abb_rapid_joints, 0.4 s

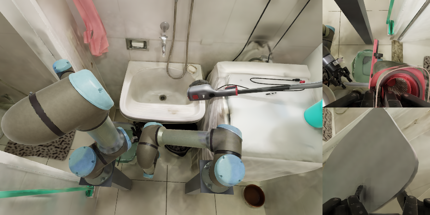R joints -11 -206 -66 71 49 135, 417 227 518, 78 58 -24, 47 -29 83, 60. L joints -49 -87 -134 -58 94 41, 326 432 953, -17 -4 -98, 0 100 -4, 13. Camera -136 -25 1857, 48 2 -88, 6 -100 1
T_ROB_R: MoveAbsJ [-10.7,-205.5,-65.6,71.5,48.8,135.0], vmax, fine, tool0;
T_ROB_R: g_MoveTo 59.9;
T_ROB_L: MoveAbsJ [-49.5,-87.4,-134.2,-57.9,94.0,40.9], vmax, fine, tool0;
T_ROB_L: g_MoveTo 13.0;

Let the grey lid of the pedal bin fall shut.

T_ROB_R: MoveAbsJ [-9.1,-205.7,-67.4,73.4,50.0,134.4], vmax, fine, tool0;
T_ROB_R: g_MoveTo 60.5;
T_ROB_L: MoveAbsJ [-49.2,-85.1,-132.6,-61.7,93.1,40.6], vmax, fine, tool0;
T_ROB_L: g_MoveTo 0.0;
